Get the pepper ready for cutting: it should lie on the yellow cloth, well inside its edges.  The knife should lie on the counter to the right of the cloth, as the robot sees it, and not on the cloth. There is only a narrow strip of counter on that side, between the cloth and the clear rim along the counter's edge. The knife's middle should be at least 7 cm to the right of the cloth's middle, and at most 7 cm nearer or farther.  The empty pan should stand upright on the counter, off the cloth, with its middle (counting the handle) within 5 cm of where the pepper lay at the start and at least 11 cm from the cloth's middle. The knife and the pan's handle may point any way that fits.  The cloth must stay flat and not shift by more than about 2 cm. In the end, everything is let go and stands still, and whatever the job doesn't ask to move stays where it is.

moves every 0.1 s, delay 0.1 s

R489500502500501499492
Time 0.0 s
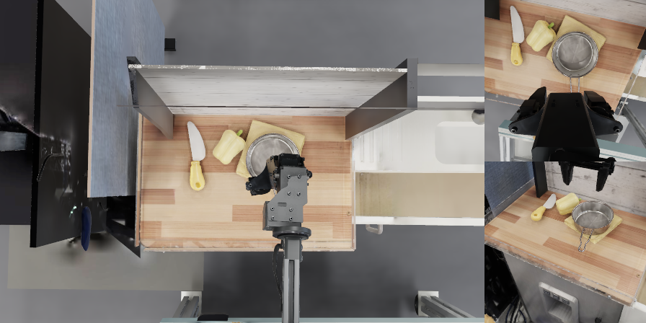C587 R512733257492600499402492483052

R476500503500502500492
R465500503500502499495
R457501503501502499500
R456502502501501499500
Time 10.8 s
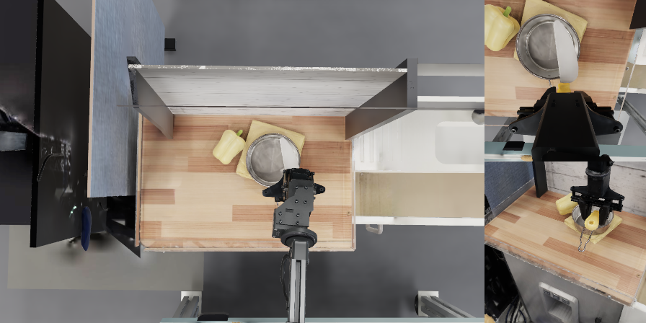C587 R521749253502600500400502495024

R537507506
R527505504500503501490
R523513503500503501490
R521520503
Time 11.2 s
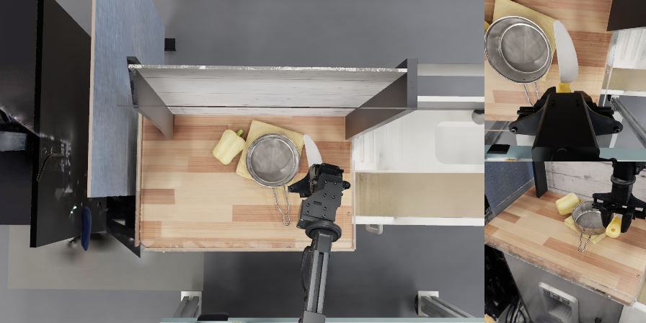C587 R532751254502600499400502495024

R522522503
R520519503
R512511503
R505511500
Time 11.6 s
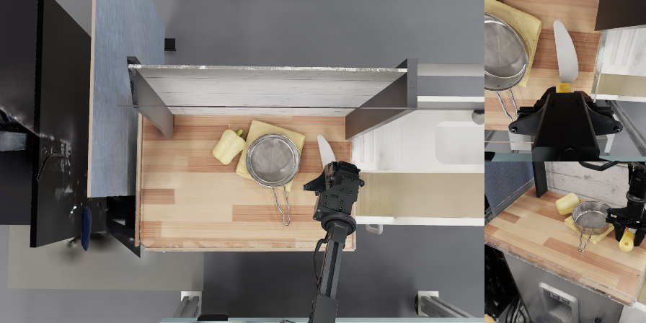C587 R539758255502600498400502495024

R501511501
R500512499
R500512499
R500510499
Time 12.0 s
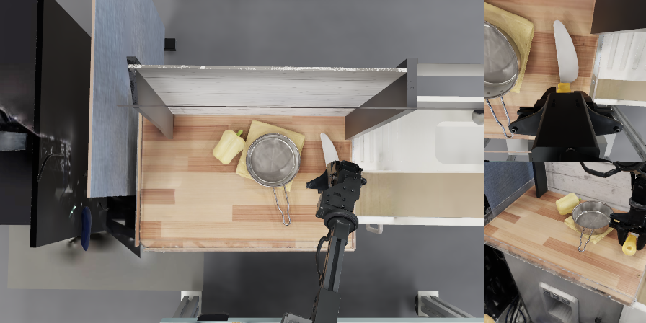C587 R541761256502600500400502495024

R499510498
R499510498
R499511497
R499508497
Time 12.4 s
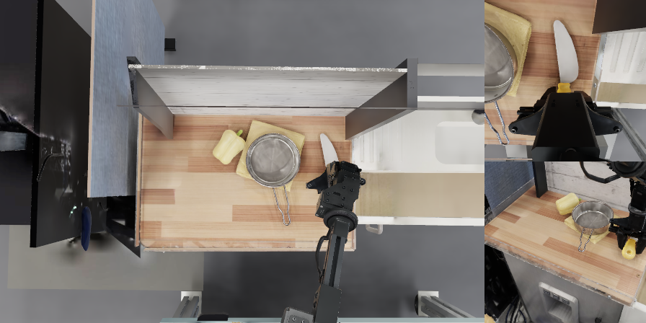C587 R541764256503600500400503495024

R499504499500501501514
R500502499500501501512
R499502499500502501510
R499502500
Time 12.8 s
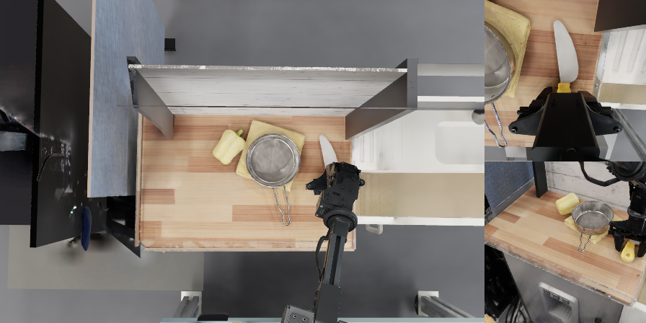C587 R541765255502600500400502494034

R499502500
R499502499
R499502499
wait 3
R500485502
R500468503
R490460507500507501500
